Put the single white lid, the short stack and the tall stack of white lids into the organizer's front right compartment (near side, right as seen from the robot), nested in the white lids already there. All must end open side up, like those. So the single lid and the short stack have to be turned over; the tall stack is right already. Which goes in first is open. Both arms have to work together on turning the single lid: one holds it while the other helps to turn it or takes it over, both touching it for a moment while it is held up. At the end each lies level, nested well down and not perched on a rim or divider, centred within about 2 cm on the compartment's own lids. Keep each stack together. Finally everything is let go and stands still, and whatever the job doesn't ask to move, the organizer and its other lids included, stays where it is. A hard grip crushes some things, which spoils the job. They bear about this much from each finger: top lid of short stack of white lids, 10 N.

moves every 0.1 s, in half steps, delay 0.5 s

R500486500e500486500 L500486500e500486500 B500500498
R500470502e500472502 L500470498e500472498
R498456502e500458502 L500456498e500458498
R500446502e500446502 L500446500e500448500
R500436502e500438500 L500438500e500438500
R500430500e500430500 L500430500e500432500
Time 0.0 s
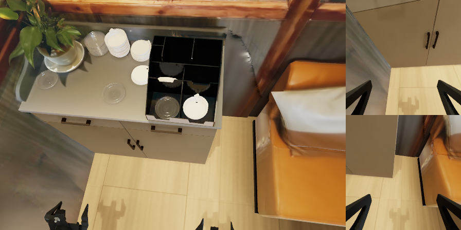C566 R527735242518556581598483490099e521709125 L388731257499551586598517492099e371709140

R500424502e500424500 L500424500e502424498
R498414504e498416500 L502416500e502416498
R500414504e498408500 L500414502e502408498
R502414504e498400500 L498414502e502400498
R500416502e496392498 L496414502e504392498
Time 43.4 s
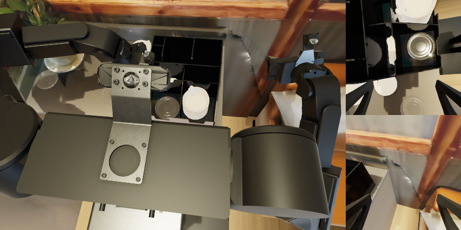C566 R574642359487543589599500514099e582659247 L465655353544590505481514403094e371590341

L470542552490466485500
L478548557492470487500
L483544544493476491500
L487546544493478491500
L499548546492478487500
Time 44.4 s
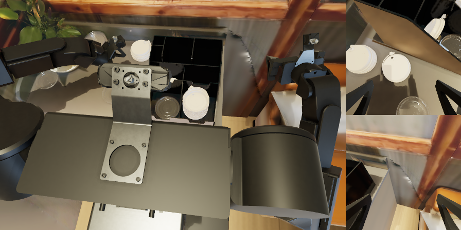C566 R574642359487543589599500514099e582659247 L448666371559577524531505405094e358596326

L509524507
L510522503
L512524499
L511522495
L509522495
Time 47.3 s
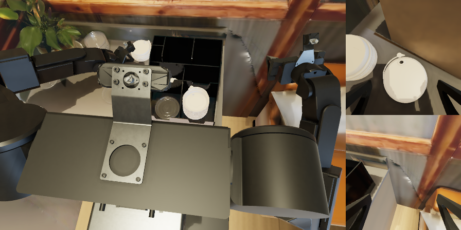C566 R574642359487543589599500514099e582659247 L453684380561575527541500409099e367609332

L502512504
L500512504
L503512506
L503510506
L502512504
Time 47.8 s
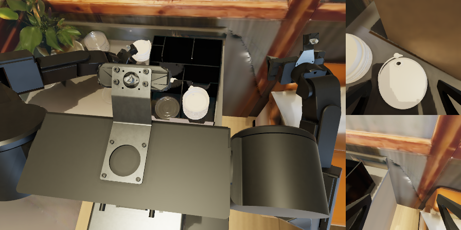C566 R574642359487543589599500514099e582659247 L455687379561575527541499409099e368611333

L503512506
L500510504
L502508504
L500506504
L500508504
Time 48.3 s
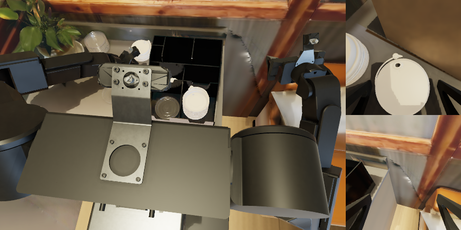C566 R574642359487543589599500514099e582659247 L456690380561575527541499409099e370613334

L498508502
L498506504
L496506502
L496508502
L500500500
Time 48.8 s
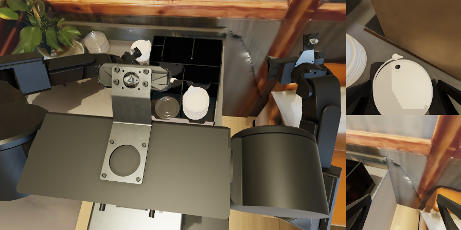C566 R574642359487543589599500514099e582659247 L457693380561575527541499409099e371614335

hold
L502496498
hold
L502498498500500498495
L500498500500500498495
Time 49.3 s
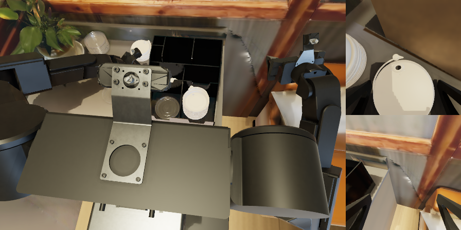C566 R574642359487543589599500514099e582659247 L457693381561574527541500409099e372614335

L500498498500500500495
L500498498500500500495
L500498500500500498495
L498498500500500500495
L498498500500500500495
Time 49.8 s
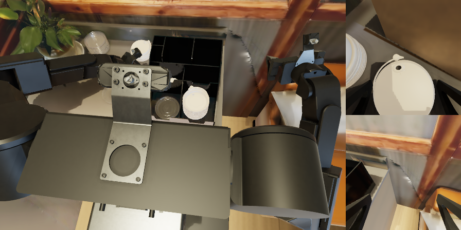C566 R574642359487543589599500514099e582659247 L457693381561574528541500409096e372614335

L500498500500500500495
L498500500500500500495
L500498500500500500507
hold
R476500499504494500500 L494480499
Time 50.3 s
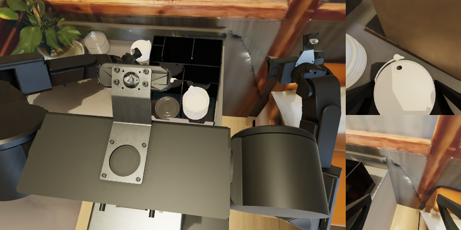C566 R574642359487543589599500514099e582659247 L457693381561574528541500409088e372614335

R453500497506488501500 L488464497
R431506494508484503500 L484452498500500498500
R416510489511482505500 L486446500502498496500
R428514488506486503500 L493448509504498496500
R430512490506486503500 L498450500497498488500
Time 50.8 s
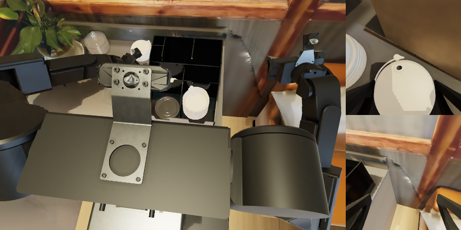C566 R574642359487543589599500515099e582659247 L457693381561574527541500409087e371614335

R422508491508482503500 L496450496492494483500
R424512488506484503500 L490454499494494487500
R426510488506484503500 L489456493492494483500
R420508489509482505500 L495452489487492477500
R426508488508484503500 L491456491490492481500
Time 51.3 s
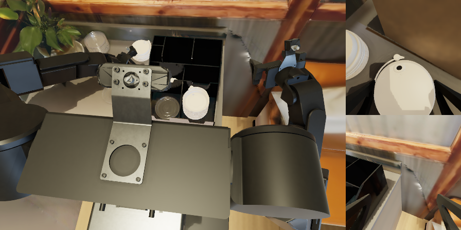C566 R560642358476535591597499526099e577662246 L454687377562574525542495409087e367611332

R426510488506484503500 L490462487490494483500
R422510487509482505500 L494458483486494479500
R428508488509484505500 L492458487488494481500
R430512488506486503500 L491460489490492481500e479496472
R424512490506484503500 L492458487488492479500e481498472
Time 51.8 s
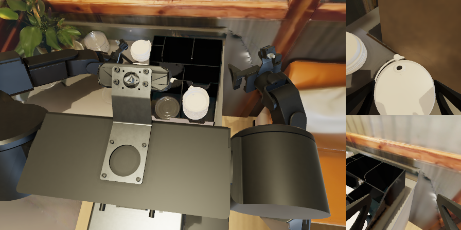C566 R543643357463526589592498539099e572665246 L453678374572566521545479413087e363607328

R428512490505484506500 L494464485488494481500
R430512490507484505500 L495462491488492481500
R427516492506484503500 L497458490485492477500
R431518494504486504500 L497464488490494483500
R429512494505484506500 L497466492490492483500
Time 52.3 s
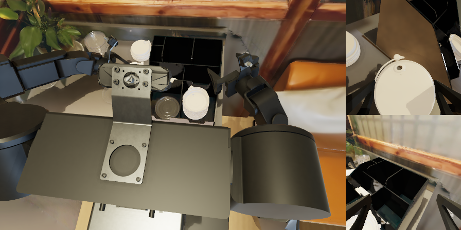C566 R526644356451517586586494550099e566668246 L452670369582555517544460420087e358606323

R427512494507484505500 L503460492485492477500
R431510496507486505500 L501466494488494481500
R429510494507484505500 L503468494488494483500
R425508494508482503500 L503464494486494479500
R431506498506484503500 L505466493490496481500
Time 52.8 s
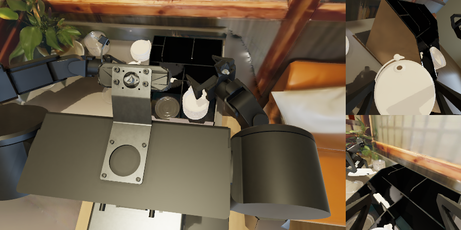C566 R509645354440509579579491561099e559671248 L452663366589542516540442429087e355605319

R432500504510484503500 L504468498490492481500
R426498502512482503500 L506462495485492477500
R432498504509484505500 L505468493488494483500
R432494506511480505500 L505468493488494481500
R435494509512480503500 L505462493485494477500
